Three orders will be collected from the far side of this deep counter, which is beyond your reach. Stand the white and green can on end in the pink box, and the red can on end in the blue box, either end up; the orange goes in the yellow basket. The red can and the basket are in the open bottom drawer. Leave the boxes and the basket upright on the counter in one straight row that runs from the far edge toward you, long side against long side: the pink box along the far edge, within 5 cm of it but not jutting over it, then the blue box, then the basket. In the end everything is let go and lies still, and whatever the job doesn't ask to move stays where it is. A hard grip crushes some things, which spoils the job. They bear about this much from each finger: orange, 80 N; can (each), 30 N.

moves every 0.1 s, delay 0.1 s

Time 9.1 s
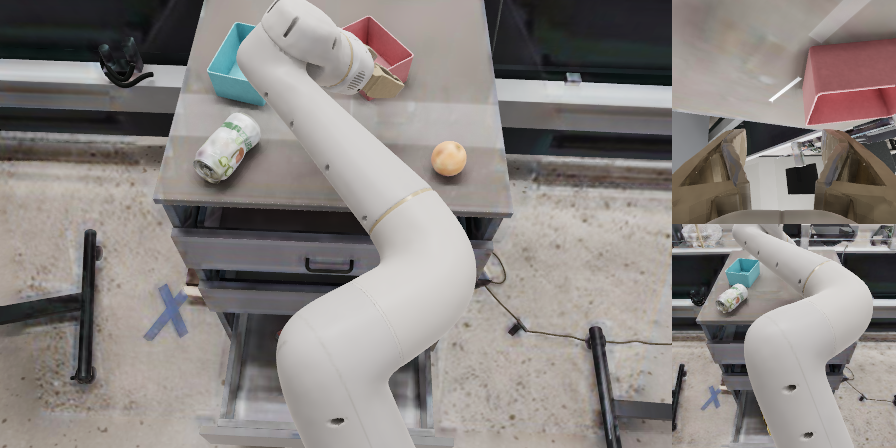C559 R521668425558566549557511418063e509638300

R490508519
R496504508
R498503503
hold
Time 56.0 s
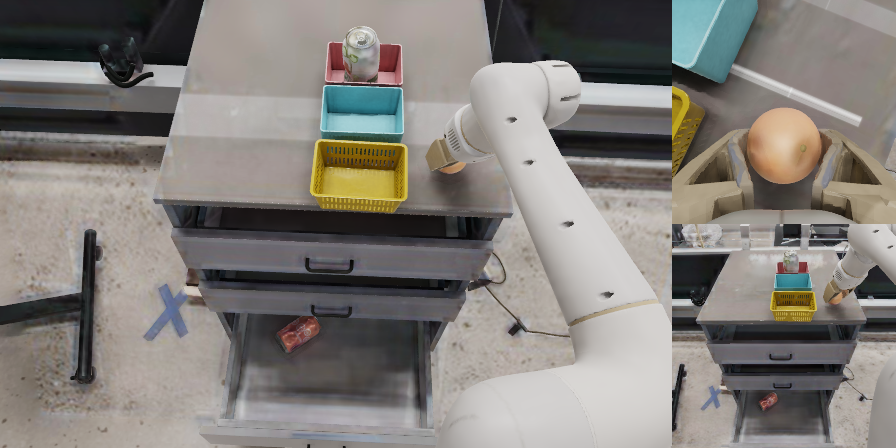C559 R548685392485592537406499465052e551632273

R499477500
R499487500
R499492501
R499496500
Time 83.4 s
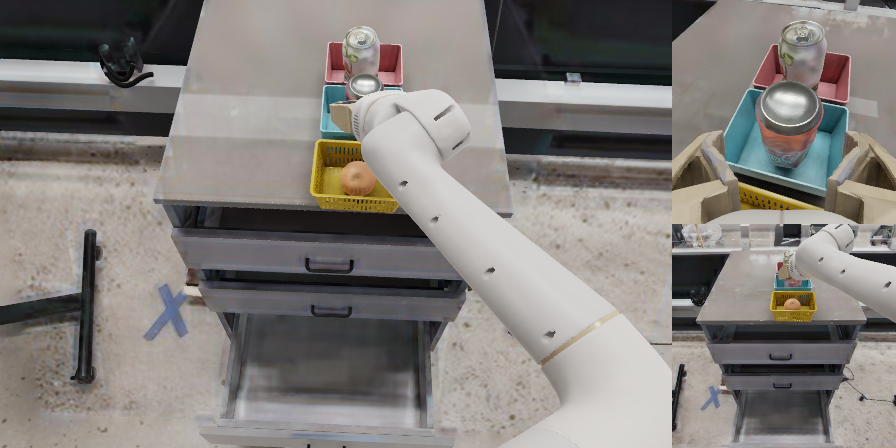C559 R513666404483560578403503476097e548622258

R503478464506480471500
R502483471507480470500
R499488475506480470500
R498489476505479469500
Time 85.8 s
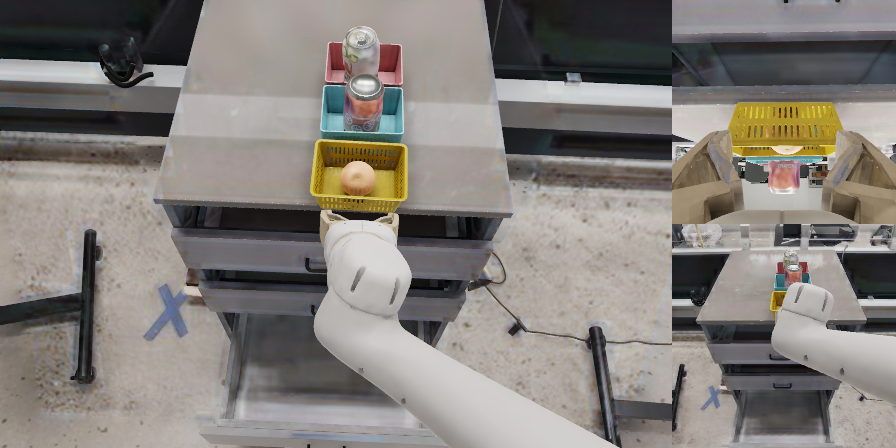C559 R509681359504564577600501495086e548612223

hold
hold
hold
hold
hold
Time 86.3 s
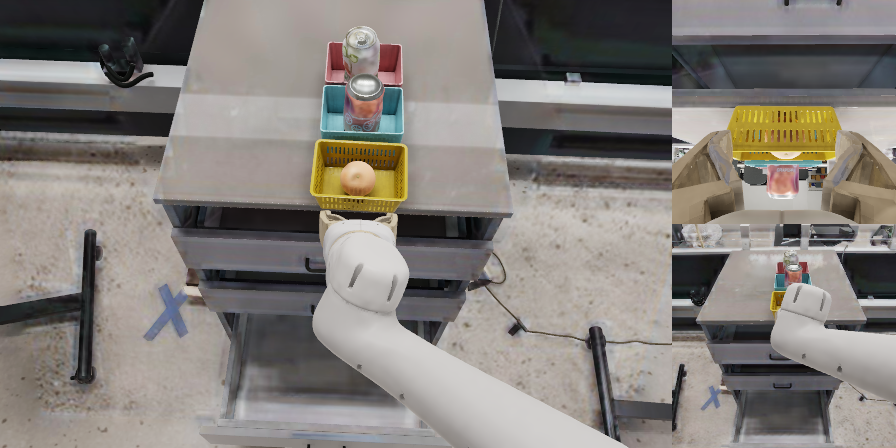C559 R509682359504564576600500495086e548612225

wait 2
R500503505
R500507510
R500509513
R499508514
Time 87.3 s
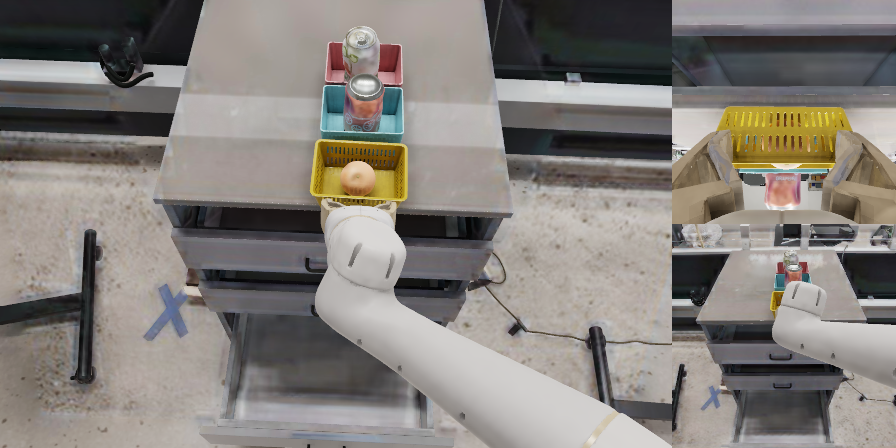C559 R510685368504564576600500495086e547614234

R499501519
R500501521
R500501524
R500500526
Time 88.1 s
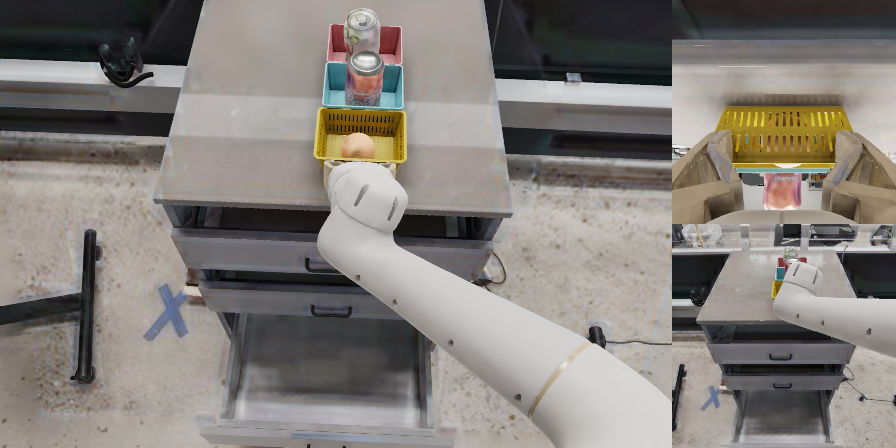C559 R510685388504564577600500495086e545617251

R499502535
R500502536
R500502536
R500502536
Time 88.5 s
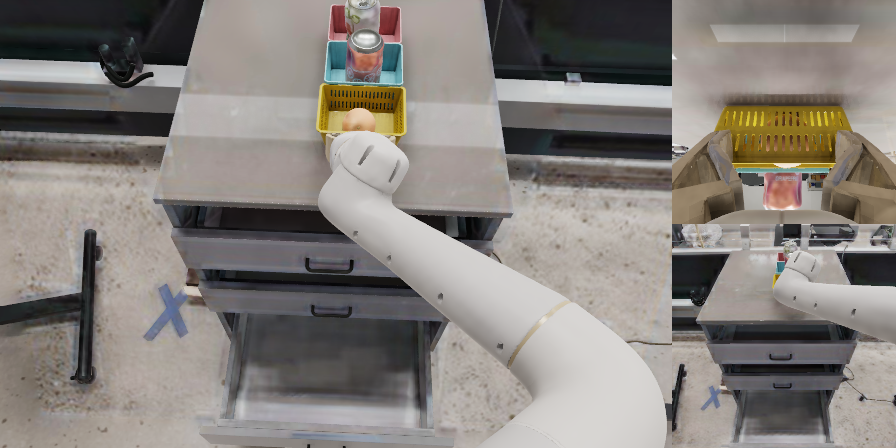C559 R511685402504564577600500495086e543621262

R499502535
R499502535
R499502535
R500503536
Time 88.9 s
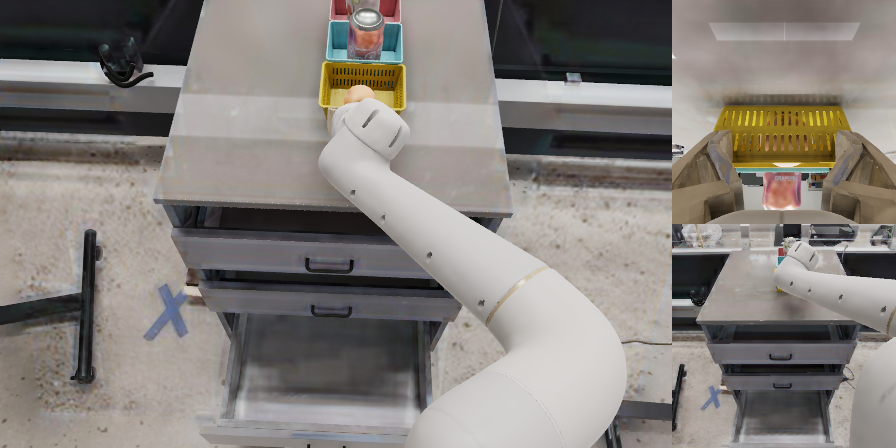C559 R512685416504564577600500495086e539626274

R500503536
R500503536
R499502533
R499503531
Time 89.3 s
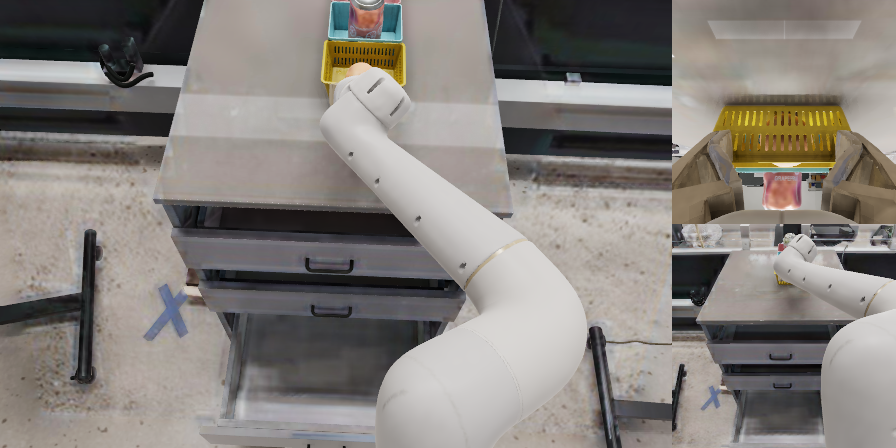C559 R512685430504564576600500495086e535632286

R500502526
R500503523
R500502518
R499502516
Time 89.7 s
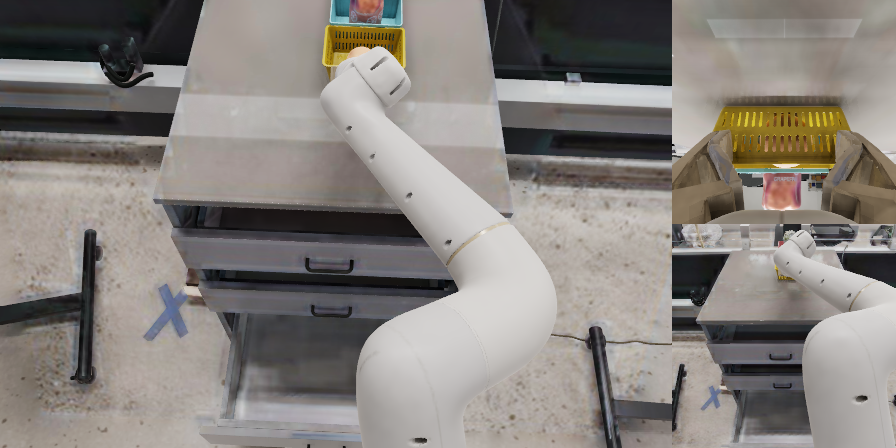C559 R513685440504564576600500495086e531638294

R500501513
R500501511
R500501506
R500501502
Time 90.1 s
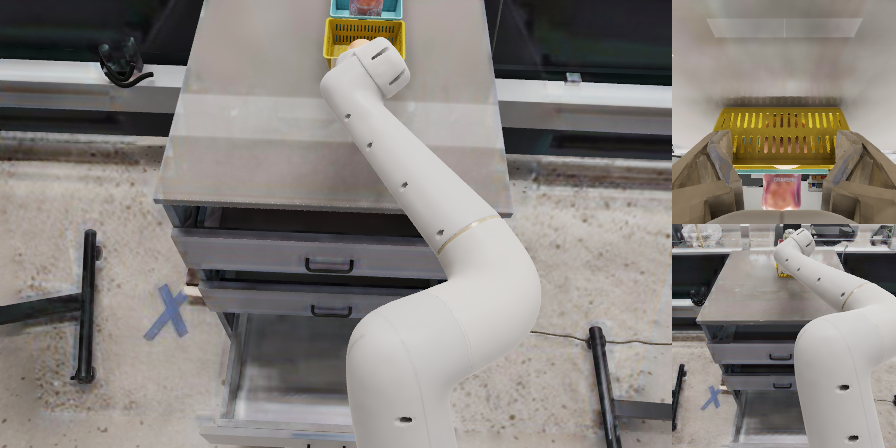C559 R513685445504564576600500495086e529642298

hold
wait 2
R500499493
R500498486
R500492475
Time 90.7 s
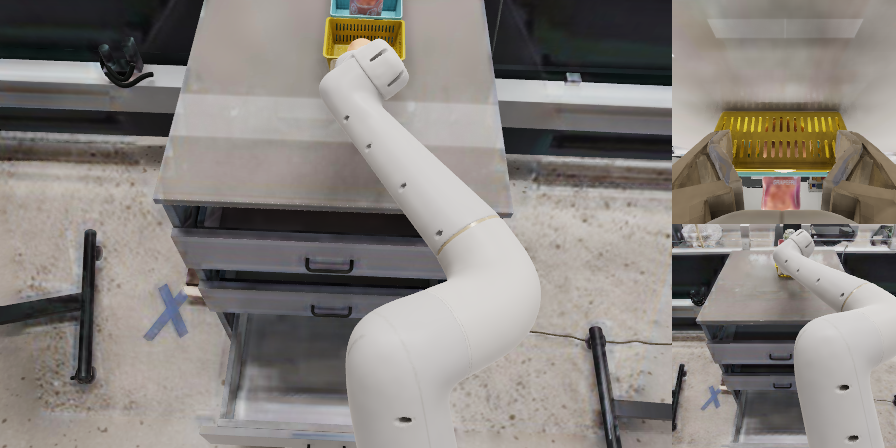C559 R512686443504565576600500495086e529641297

R502488467
R502480456501500501521
R502475448501500501521
R502472451501500500526
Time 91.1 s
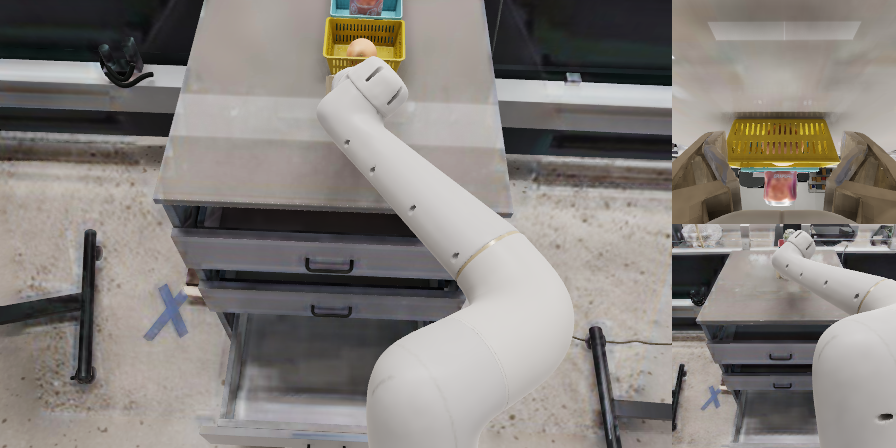C559 R511682429504565576600501495099e534632286

R502474457501500500515
R501480469501500500508
R502484478
R501492488
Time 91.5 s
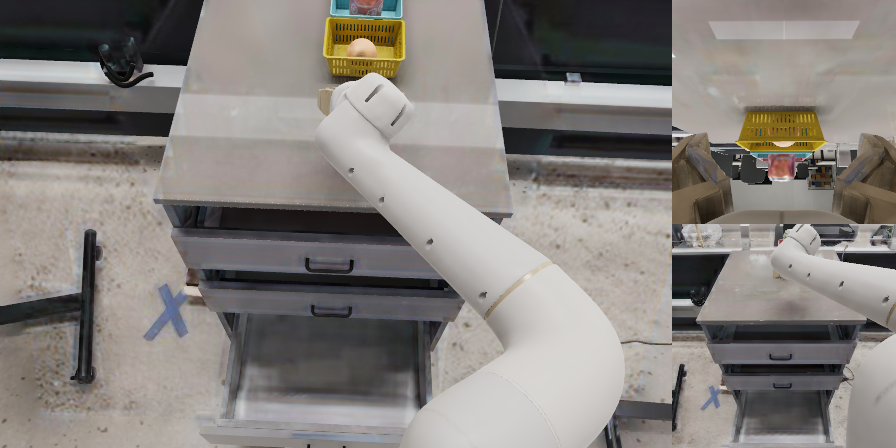C559 R511674415504564577600500495119e538624272

R502497495
R502500499
hold
hold
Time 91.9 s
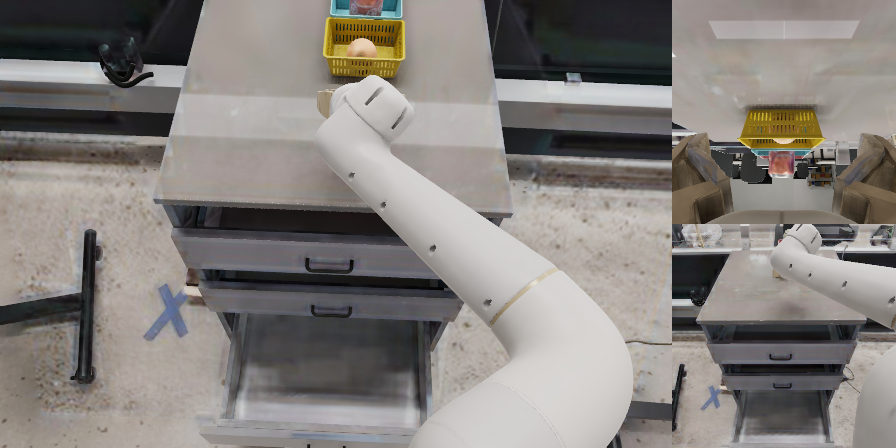C559 R511673413504564577600500495119e539623270

hold
hold
hold
hold
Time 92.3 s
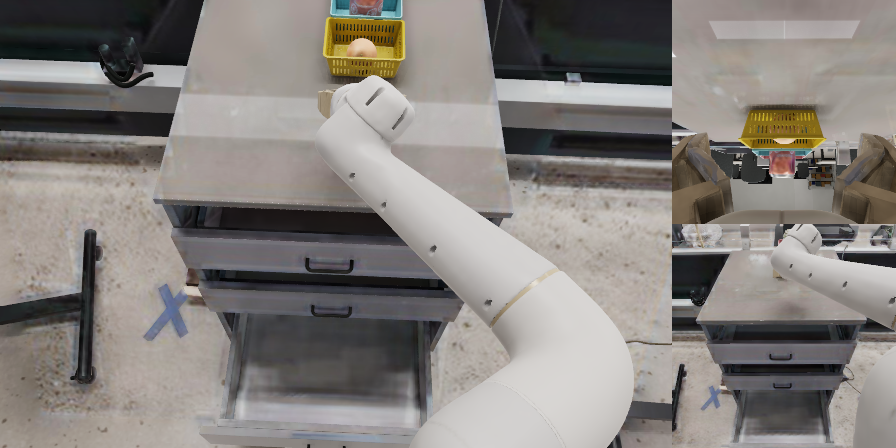C559 R511673413504564577600500495119e539623270

hold
hold
hold
hold
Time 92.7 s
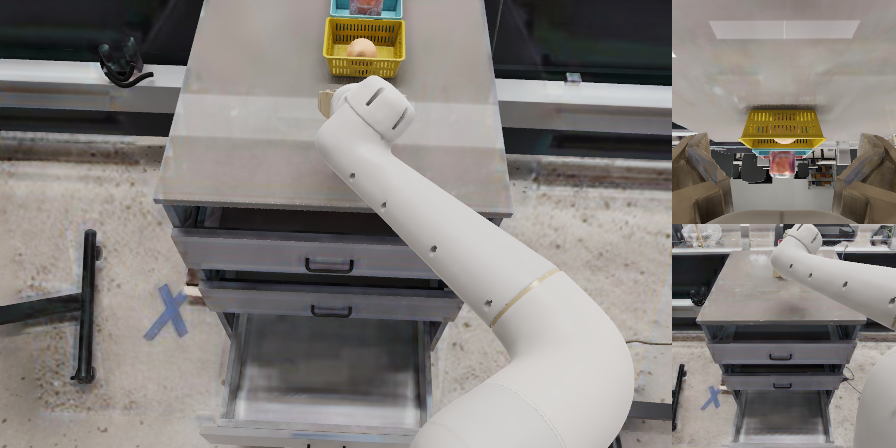C559 R511673413504564577600500495119e539623270

hold
hold
hold
hold
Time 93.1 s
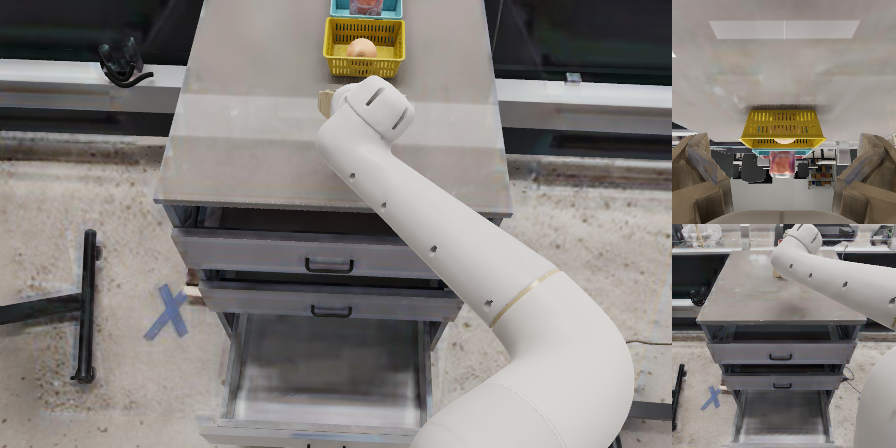C559 R511673413504564577600500495119e539623270

done
